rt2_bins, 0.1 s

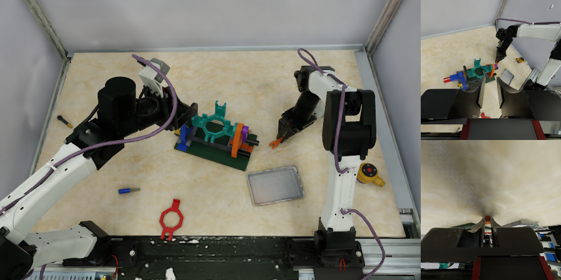R 362 -229 12, -17 20 -96, -79 -61 1, 13. L 290 48 292, 63 -72 -29, -63 -69 36, 29. Camera -167 -35 953, 49 4 -87, 1 -100 -4

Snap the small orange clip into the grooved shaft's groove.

0 129 134 140 136 116 140 255 128 128 128 128 128 128 168
